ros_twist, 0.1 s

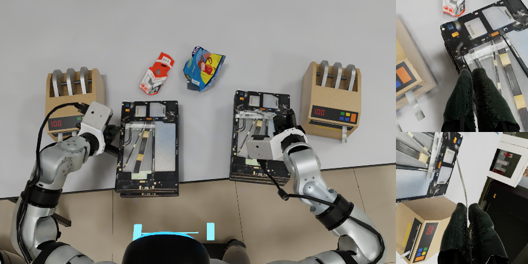R 361 -205 206, 81 6 -58, 55 25 80, 1. L 366 182 155, 62 -29 -73, -43 -90 -1, 0. Camera 13 -7 944, 40 -2 -92, -2 -100 1

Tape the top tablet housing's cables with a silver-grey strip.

right_twist: {linear: {x: 0.047, y: 0.209, z: 0.009}, angular: {x: 0.05, y: -0.03, z: 0.78}}
right_gripper: {position: 0.000}
left_twist: {linear: {x: 0.000, y: 0.000, z: 0.000}, angular: {x: 0.00, y: 0.00, z: 0.00}}
left_gripper: {position: 0.000}
